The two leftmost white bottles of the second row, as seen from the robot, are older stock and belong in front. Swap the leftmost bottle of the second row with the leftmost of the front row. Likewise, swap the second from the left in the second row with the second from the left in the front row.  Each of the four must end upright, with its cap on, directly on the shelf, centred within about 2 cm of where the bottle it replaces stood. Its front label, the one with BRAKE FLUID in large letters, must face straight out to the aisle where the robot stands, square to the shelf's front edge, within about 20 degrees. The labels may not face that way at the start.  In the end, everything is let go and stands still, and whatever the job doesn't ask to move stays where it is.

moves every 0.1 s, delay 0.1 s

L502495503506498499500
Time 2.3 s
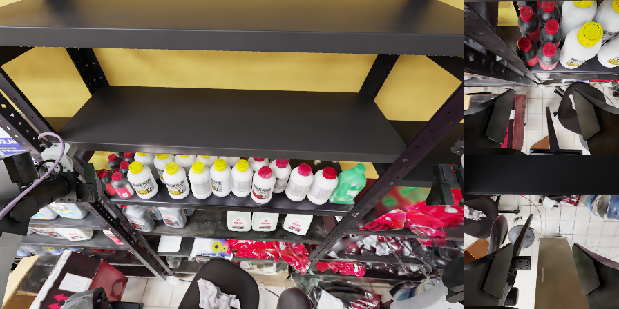C547 R646631326500588548600502495087 L395631340501555584600502498087

L504491506513496497500
L508487505521493498500
L509479504528491499500
L510473504532490499500
L508471506533488499500
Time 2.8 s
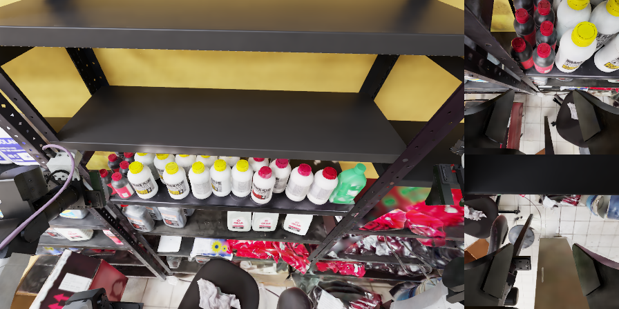C547 R646631326500588548600502495087 L400633339499541591600502501087

L508471508533488498500
L508471509533488498500
L507469511535488496500
L507466511536488495500
L508463512537488494500
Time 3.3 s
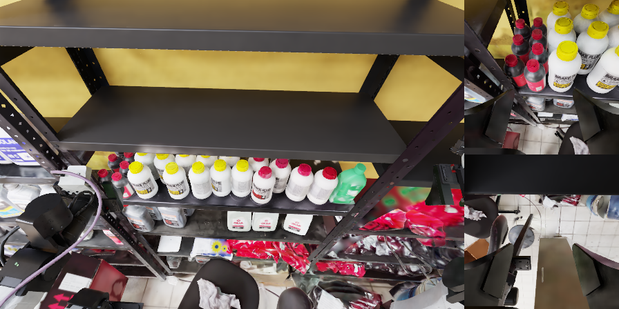C547 R646631326500588548600502495087 L409633342493508599600503507087

L509459512539489494500
L509462513539490494500
L508464513538490494500
L508472514533491495500
L507474511529493495500
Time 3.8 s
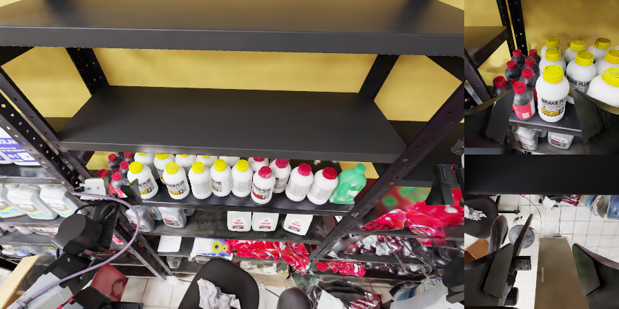C547 R646631326500588548600502495087 L416634349488479597599502512087

L503472505525495495500
L500474500519496495500
L499476497515498495500
L501486498510499497500
L502496500505499499500
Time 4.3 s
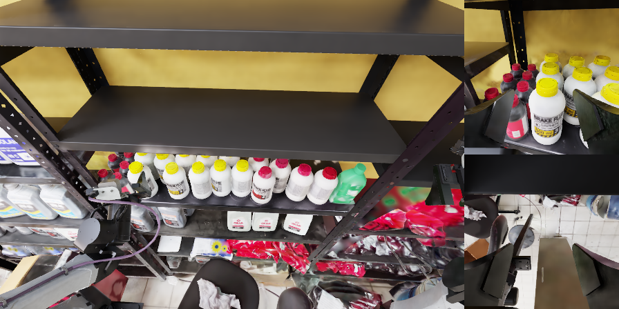C547 R646631326500588548600502495087 L418632353484465592599499517087

L503500501503500500500
L503501501
L503502501502500500500
L504503501501500501500
L503502501
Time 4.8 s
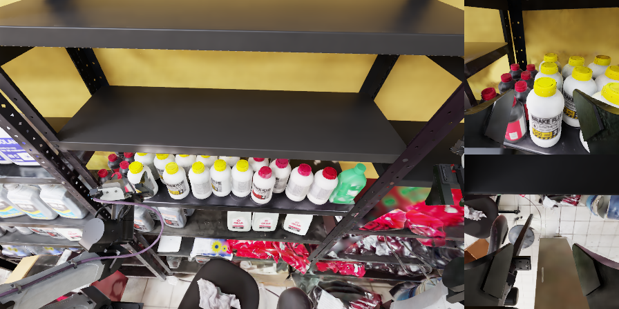C547 R646631326500588548600502495087 L419634355484465592598500518087

L502499499
L501498499
L501497498
L501497498
L501498498
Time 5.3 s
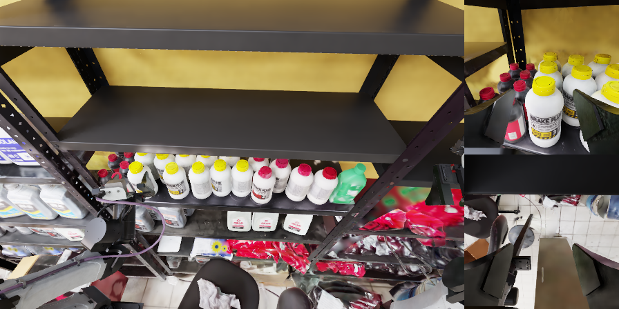C547 R646631326500588548600502495087 L419634355484465592598501518087

L501498498
hold
hold
hold
hold
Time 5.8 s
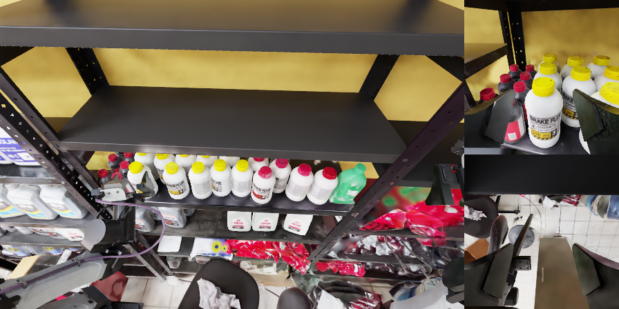C547 R646631326500588548600502495087 L420634354484463592598500518087

hold
L501500506500501500489
L502500513501502499489
L501499520501502499483
L500494524503503499489
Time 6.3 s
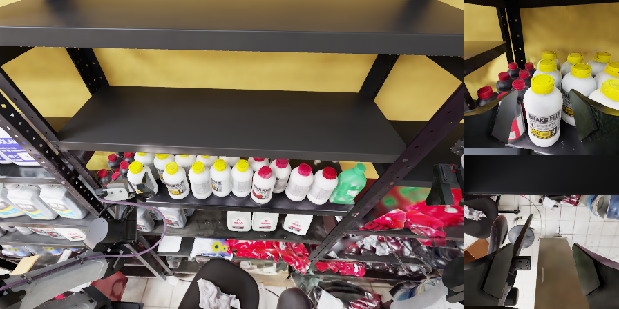C547 R646631326500588548600502495087 L419639358484467593598504518070

L499485525505503497494
L501481523507504496500
L502480518507504496500
L502484515506504496500
L502486512506503496500
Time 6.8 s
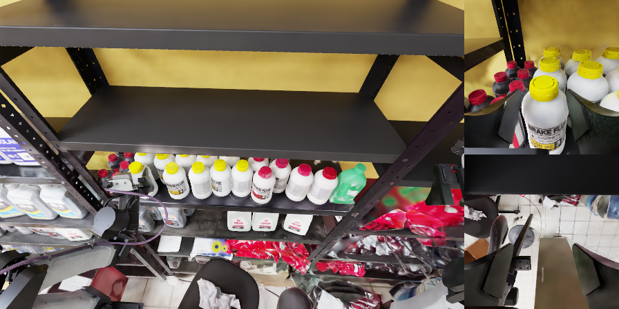C547 R646631326500588548600502495087 L418640364484467593598503518067

L502486511506503496500
L502488510506503497500
L501487509505502497500
L501489509505502497500
L500490508504501498500
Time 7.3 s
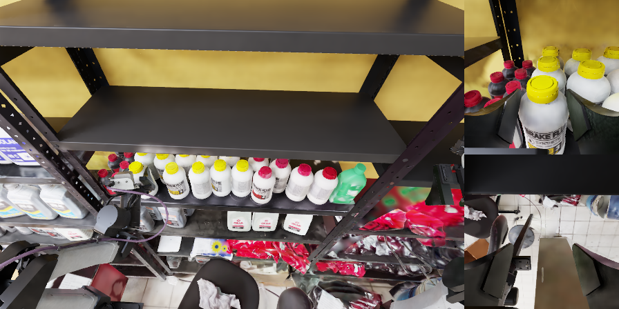C547 R646631326500588548600502495087 L418641366484467593598503518067

L500489507504501498500
L500488507503501498500
L500489506503501498500
L500489506503501498500
L500489506503501498500
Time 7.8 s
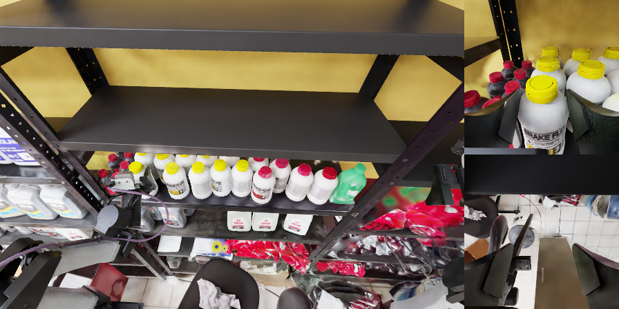C547 R646631326500588548600502495087 L418640367484465592598502518067

L500490505503502498500
L502494503
L502498502
L502499501
hold
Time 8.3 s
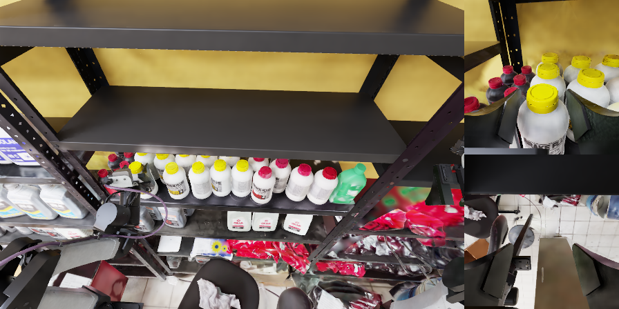C547 R646631326500588548600502495087 L418638368485464592599500516067

hold
hold
hold
L499501500499499500460
L500501500499499500460
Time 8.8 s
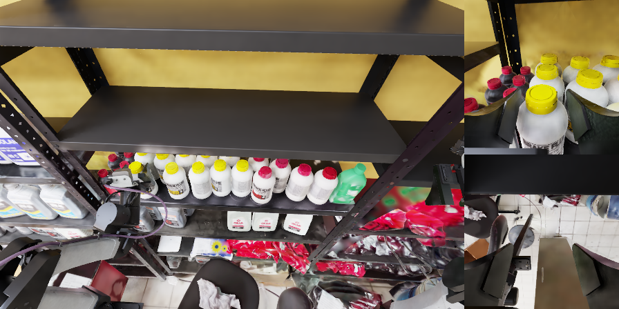C547 R646631326500588548600502495087 L418638368485463592599500516051

L500501500499499500460
L500501500499500501460
L500501500499500501460
L500501500499500501460
hold
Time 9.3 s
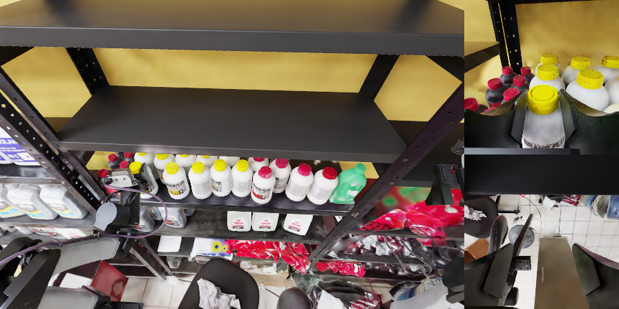C547 R646631326500588548600502495087 L418638368485463592599500516047

hold
L500494500
L500487500
L500487499
L499488498
L499488497503499499490
L498488497504499499490
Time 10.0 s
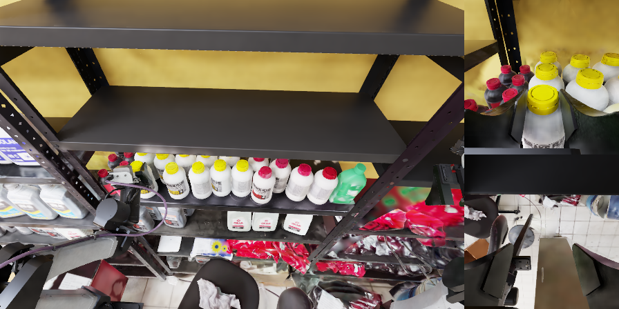C547 R646631326500588548600502495087 L419638369486467593599501516047

L498488496504499499490
L498488496504499499490
L498488496504499499490
L497488497504499499490
L497488497505499499490
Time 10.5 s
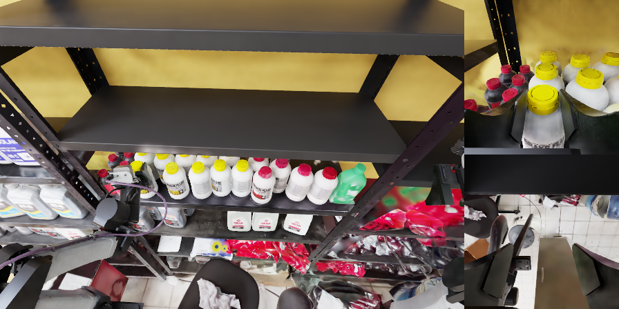C547 R646631326500588548600502495087 L419638369486468594599502516046

L498489497505499499490
L498489497505499499490
L498489497505499499490
L498489498505500498490
L499489498505500498490
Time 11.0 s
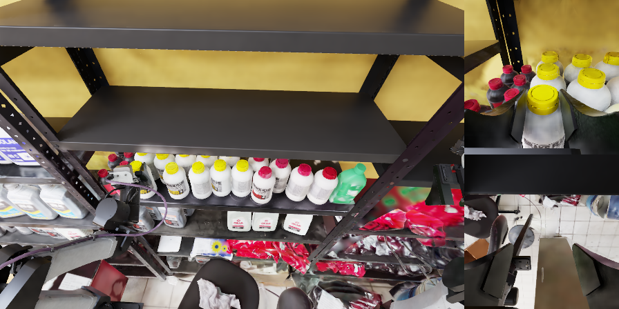C547 R646631326500588548600502495087 L418638368485468593598503517046

L500490498504501498490
L501490498504501497490
L501490498504501497490
L501491498504501497490
L500492498503501498490
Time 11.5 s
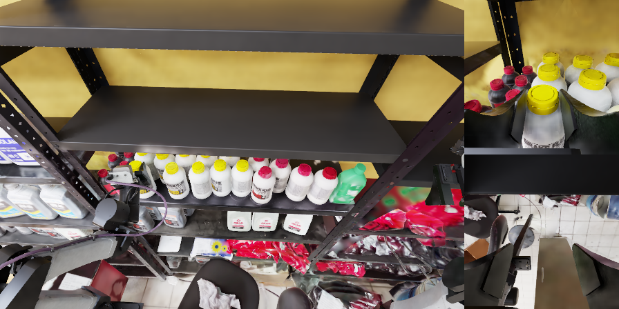C547 R646631326500588548600502495087 L418637368484466593598502518046

L500494499502501498490
L501497500
L502498500
L502499500
hold
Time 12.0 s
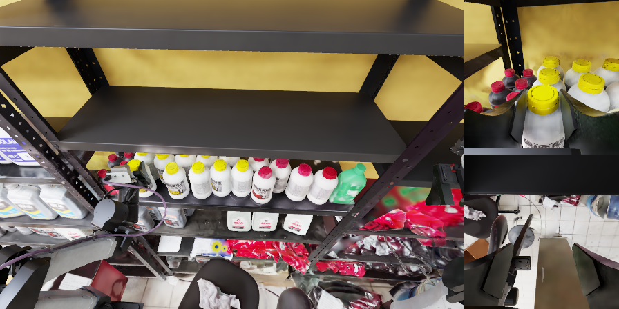C547 R646631326500588548600502495087 L418635368484465592598501517046

hold
hold
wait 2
L500501494499500501490
L498502487497499502490
L498502475496500503490
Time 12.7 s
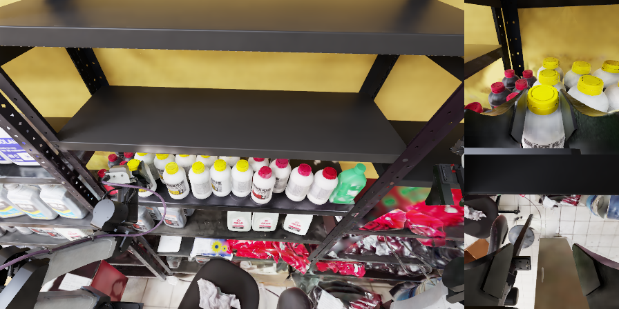C547 R646631326500588548600502495087 L417631365484462591599498517046

L500509467493501504490
L503518464490503506490
L504524467487504507490
L506525469486505509490
L508524471486505510490
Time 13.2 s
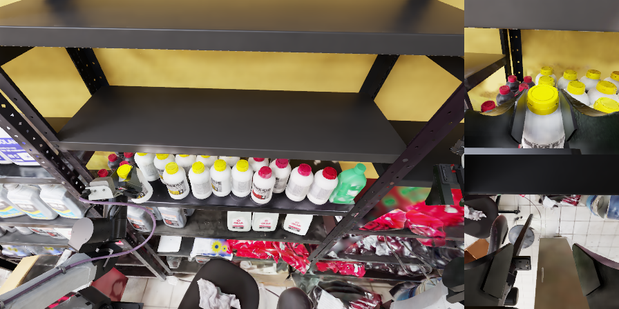C547 R646631326500588548600502495087 L419624350489459590599495510046

L511519475486505510490
L512515478486505511490
L516503484486506511490
L519485487489507510490
L521463493492507508490
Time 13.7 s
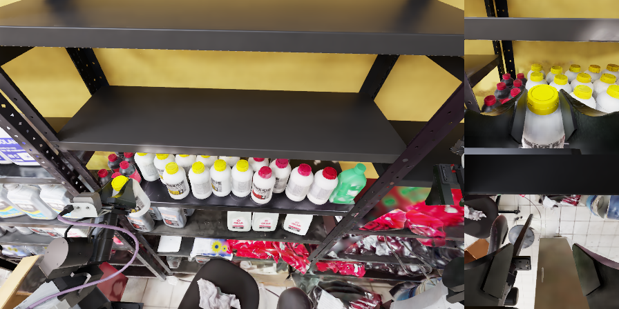C547 R646631326500588548600502495087 L424618338501462593600498498046

L521452497494507507490
L521452502494506508490
L525456506493506509490
L531464510491507511490
L534468511490508512490
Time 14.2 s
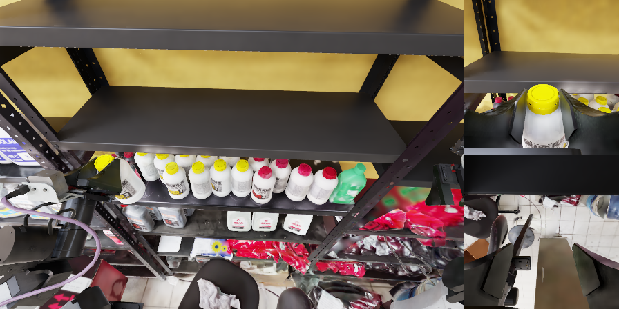C547 R646631326500588548600502495087 L429585334509458590599494488046

L534468510490508512490
L534465508491509511490
L536463508492510511490
L536462507493511510490
L539464509494513509490
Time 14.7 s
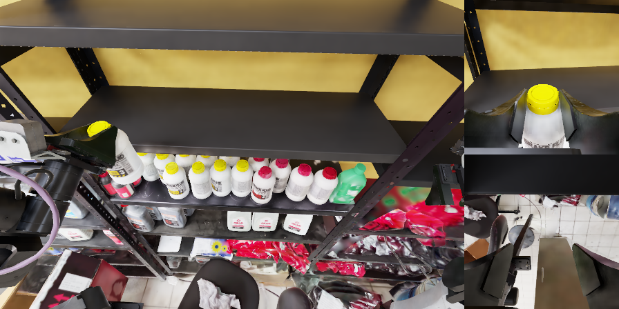C547 R646631326500588548600502495087 L436562334517460590598496480046

L543469511494515509490
L546479518495517508490
L547487524496518507490
L546505534495518508490
L544516541494517508490
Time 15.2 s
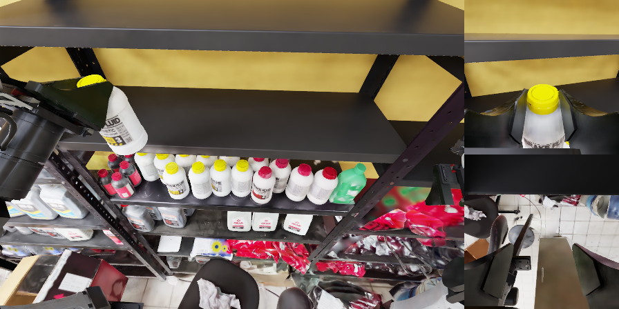C547 R646631326500588548600502495087 L445542337531456584593496464046

L538525546494514508490
L532526548495512506490
L523525547496508504490
L516520544498504502490
L512513533
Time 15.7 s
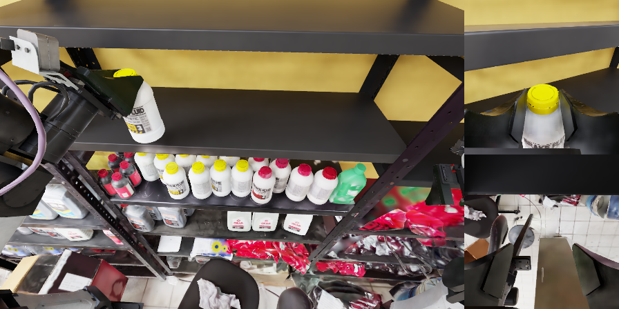C547 R646631326500588548600502495087 L452549353542463583589500454046

L510515528
L508520525500500499490
L507521524
L505522519
L502517514
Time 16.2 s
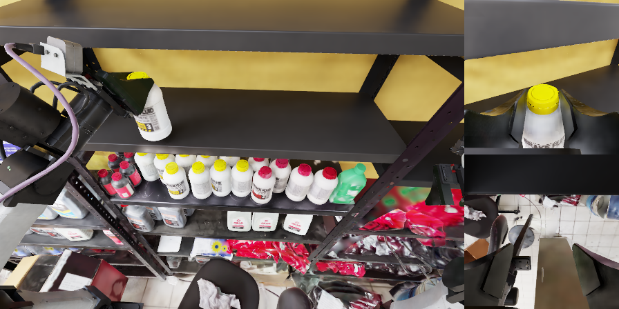C547 R646631326500588548600502495087 L454554357544464582588500453046

L500513511
L498510507501498499490
L496506504501497499490
L495503502502497499490
L495504502502497499490
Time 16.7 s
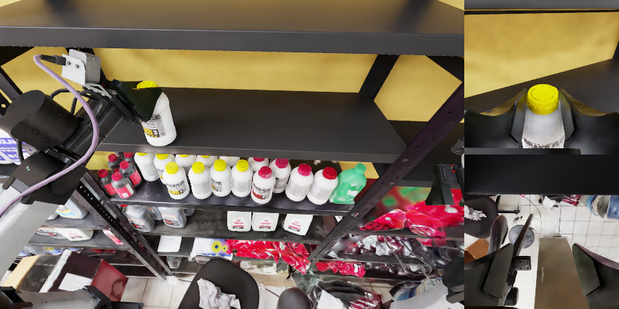C547 R646631326500588548600502495087 L455560359545466583588499452046

L496506504502497499490
L497506505501497499490
L497505506
L497504507
L497504506
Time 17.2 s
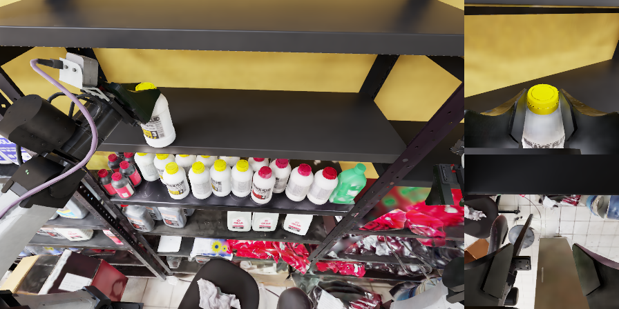C547 R646631326500588548600502495087 L454560358545466583588499452046

L497504506
L497504507
L497504506
L498504505
L498504505
L498504504
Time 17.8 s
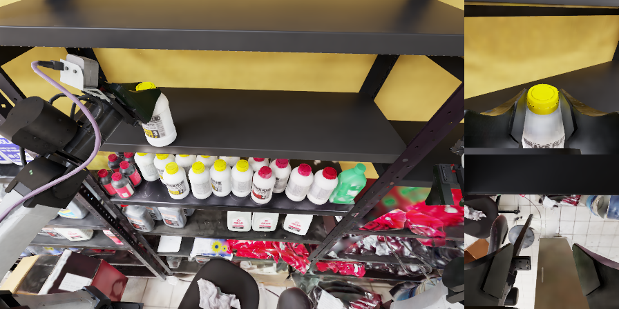C547 R646631326500588548600502495087 L454560359544464582588499453046

L498504504
L498504504
L499504503
L500504502
L501504502
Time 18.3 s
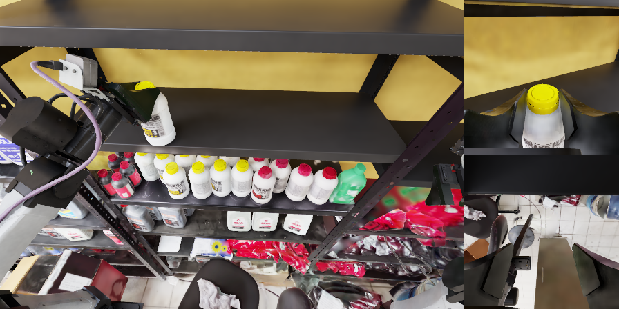C547 R646631326500588548600502495087 L454560359543464583589499454046

L501504502
L502504502
L502504502
L501504501
L502504502
L501504502
L501503501
L501504501
L501504501499500501530
L501503501499500501530
L501504501499500501527
L503513504495501503500
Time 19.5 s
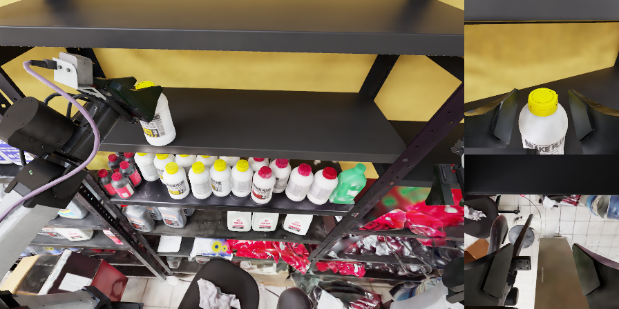C547 R646631326500588548600502495087 L453556358541458581589499454075

L505518506494501504500
L505519507493501504500
L505518507493501504500
L503515502493501504500
L499508497493501504500
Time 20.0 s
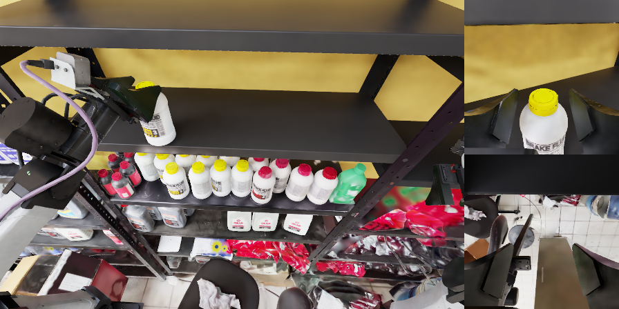C547 R646631326500588548600502495087 L453558359542461582589499454075

L492498486495501502500
L486487474499500500500
L480486464501498499500
L477486458503495498500
L481497461504493498500
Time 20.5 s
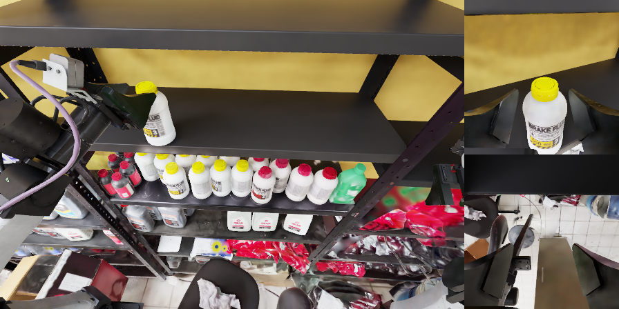C547 R646631326500588548600502495087 L447556348540463584590499457075

L490513469502492498500
L498530484501493499491
L500534492501494498491
L498534496502494498494
L497528494504496496500
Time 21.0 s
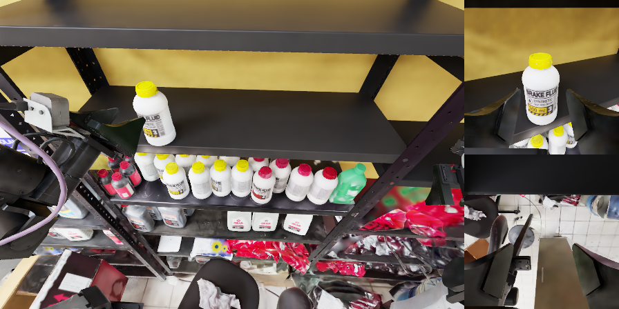C547 R646631326500588548600502495087 L447570342537467587592500461067

L496524494506496495500
L497524495506497495500
L498524495506497495500
L498525496506498495500
L498525495506498495500
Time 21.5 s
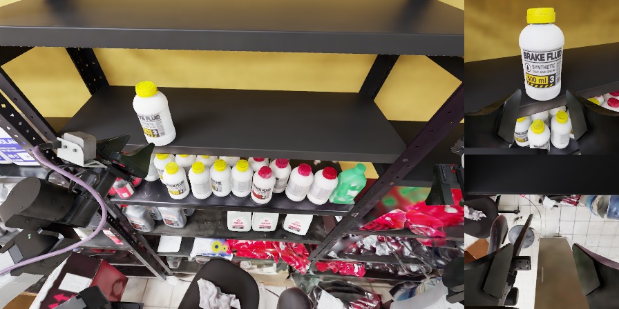C547 R646631326500588548600502495087 L446588341533466588594501465067

L498525495506498494500
L498524495506498494500
L498524495506498494500
L498523495506498494500
L498523494506498494500
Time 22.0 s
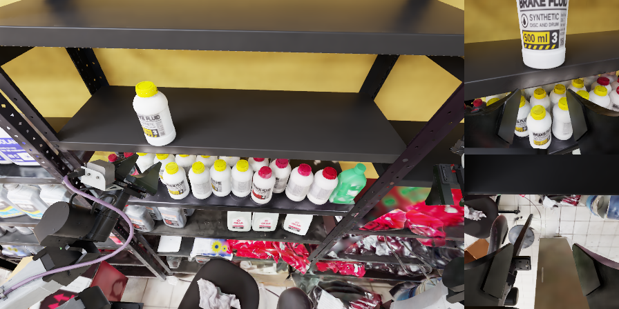C547 R646631326500588548600502495087 L446606341530466589595501468067

L498523495506498494500
L498523496506498494500
L499521500507498493500
L500521504507498493500
L502522511506497494500
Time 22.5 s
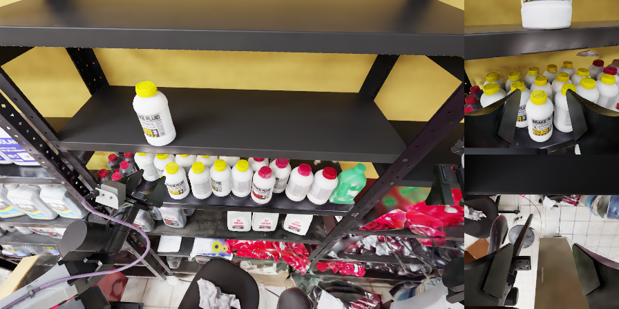C547 R646631326500588548600502495087 L445619341527462589596499471067

L502523515504497496500
L500511511505498496500
L498505510505498496500
L498499508505498495500
L500505510503498497500
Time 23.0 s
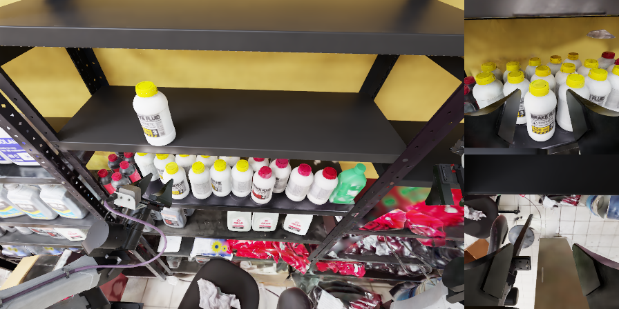C547 R646631326500588548600502495087 L447629348523463590597499475067

L501507509
L500504505
L500503504501500499500
L500503504
L501506505500500500500
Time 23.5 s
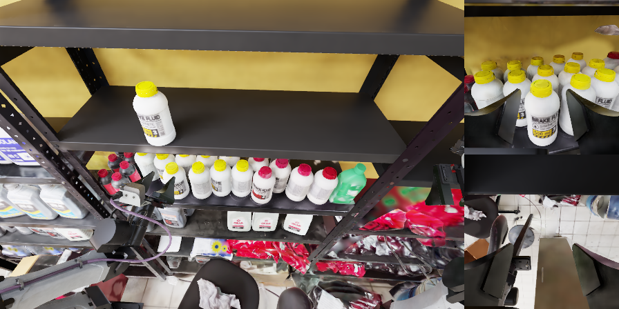C547 R646631326500588548600502495087 L446631351521463590597499477067

L503507506
L504507505500500500500
L503504505
L502501503
L501498501
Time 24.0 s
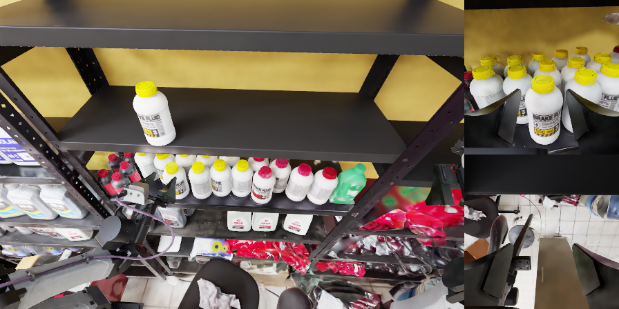C547 R646631326500588548600502495087 L447635353521465591598501478067

L501496500
L502497500
L502497500
L502498500
L502498500
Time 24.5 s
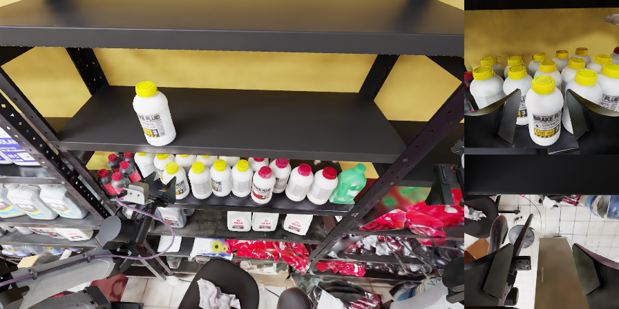C547 R646631326500588548600502495087 L447634353520464591598500478067

L501498500
hold
hold
hold
hold
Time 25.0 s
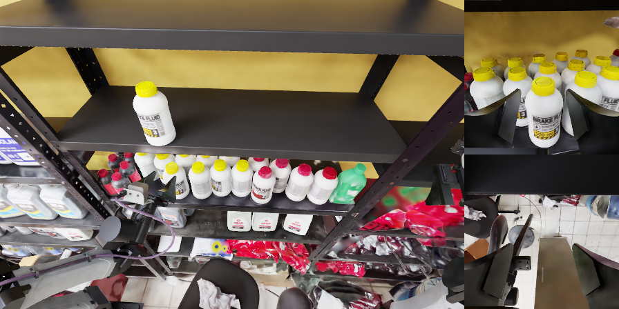C547 R646631326500588548600502495087 L447634353520463591598500478067

hold
L504500506
L506499511500502500500
L508498518
L509493522502502498500
L509491522503502497500
L508491520503502497500
